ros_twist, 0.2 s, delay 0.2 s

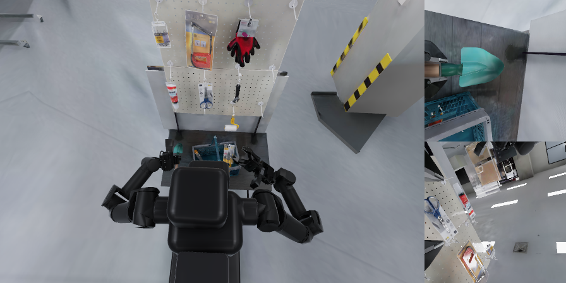R 337 -156 443, 44 81 39, 14 -49 86, 79. L 434 200 159, 54 -15 -83, -1 -99 17, 19. Camera -191 -6 1475, 50 -1 -87, 1 -100 2

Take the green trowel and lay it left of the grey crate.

right_twist: {linear: {x: 0.000, y: 0.000, z: 0.000}, angular: {x: 0.00, y: 0.00, z: 0.00}}
right_gripper: {position: 0.080}
left_twist: {linear: {x: 0.000, y: -0.008, z: -0.097}, angular: {x: 0.11, y: -0.04, z: 0.01}}
left_gripper: {position: 0.000}
